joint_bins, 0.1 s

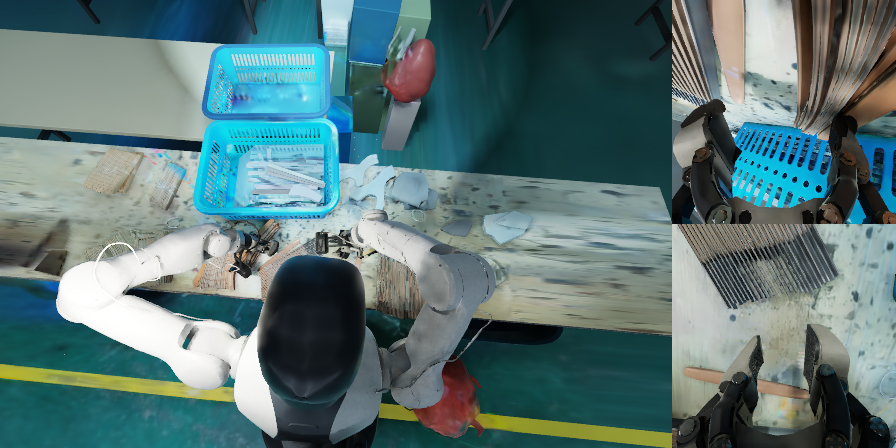R joints 62 -85 -69 -110 9 -33 -6, 355 -22 90, -4 51 -86, 99 13 4, 37. L joints 118 33 -97 -120 150 5 20, 367 234 36, 25 -45 -86, 46 83 -30, 85. Camera 77 -45 1072, 35 2 -94, 8 -100 1

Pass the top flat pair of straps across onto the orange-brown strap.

128 128 128 128 128 128 128 80 127 127 129 128 129 128 128 183
